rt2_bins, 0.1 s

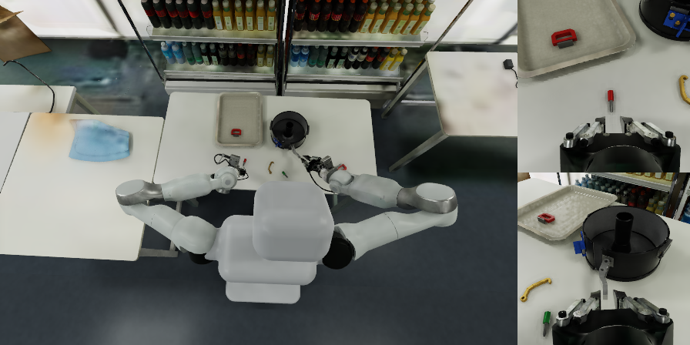R 462 -177 84, 62 45 -64, 58 -81 0, 20. L 412 139 50, 48 -13 -87, -28 -96 -1, 23. Camera -42 17 1303, 32 2 -95, 3 -100 -1

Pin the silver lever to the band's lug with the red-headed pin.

0 128 128 128 128 128 128 197 132 127 124 128 128 128 194
